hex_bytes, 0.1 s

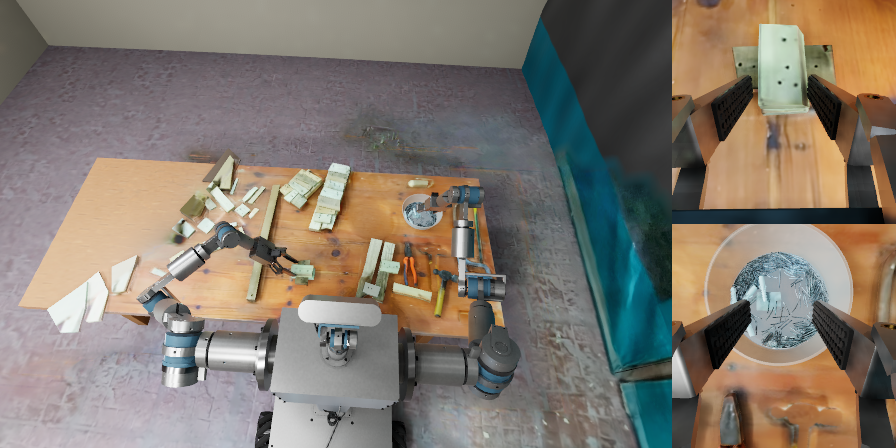R 405 1284 829, 1 91 41, 100 0 -2, 56. L -160 1343 584, 61 79 -6, -9 0 -100, 51. Camera 1385, 1 86 51, 100 -1 0

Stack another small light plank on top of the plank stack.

80080080080080080062C80080080080080080072B
